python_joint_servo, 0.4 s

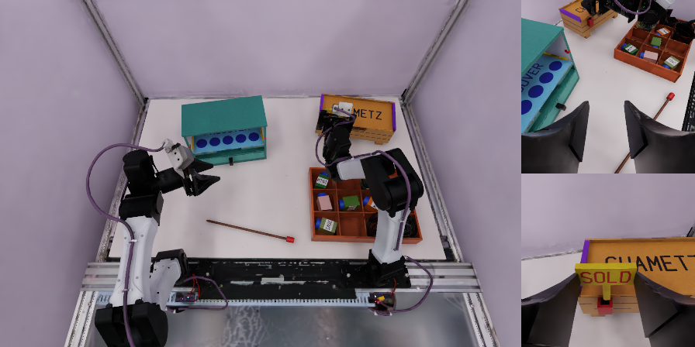R joints 19 115 55 66 30 -3, 526 -209 166, 98 -19 7, -19 -98 0, 66. L joints 8 47 40 -16 68 21, 235 185 262, 48 -87 -14, -87 -49 1, 43. Camera -159 29 954, 49 3 -87, 1 -100 -2
right.servo_j([0.334, 2.011, 0.954, 1.145, 0.530, -0.045])
right.gripper.move(0.066)
left.servo_j([0.143, 0.814, 0.701, -0.278, 1.186, 0.362])
left.gripper.move(0.043)

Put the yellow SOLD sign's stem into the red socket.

right.servo_j([0.346, 2.076, 0.949, 1.216, 0.538, -0.046])
right.gripper.move(0.025)
left.gripper.move(0.044)
